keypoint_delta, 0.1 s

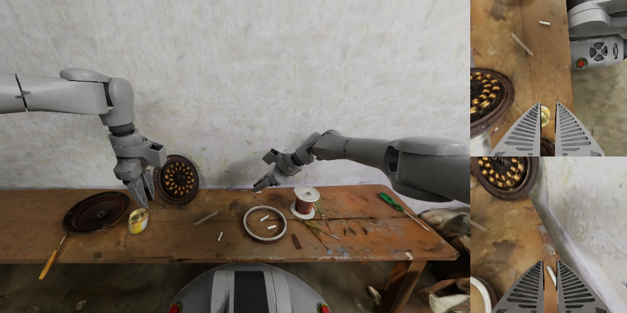R 82 563 672, -59 77 26, 39 0 92, 23. L -289 426 452, 0 100 0, -12 0 -99, 27. Base. Camera 595, -1 51 86, 100 2 0

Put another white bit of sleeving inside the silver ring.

R499504500498500498502500506 L500500500499500496501501505
